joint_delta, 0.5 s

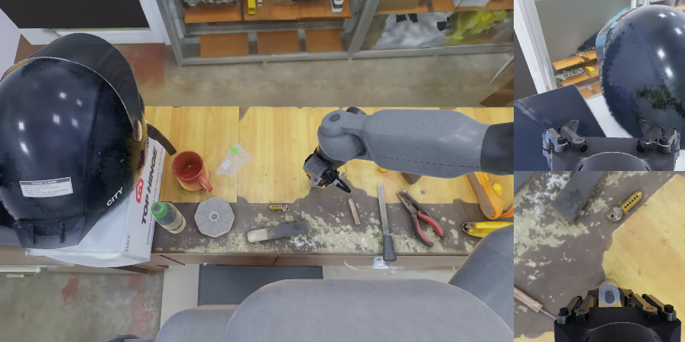R joints 59 56 -114 109 24 -9 -51, 406 -152 26, 0 0 -100, 67 75 0, 31. L joints 147 -31 -142 -91 -48 35 80, 301 570 370, 72 -40 -57, -48 -88 0, 89. Camera 112 17 926, 34 0 -94, -1 -100 0

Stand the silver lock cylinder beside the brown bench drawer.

R533490506508513508475484
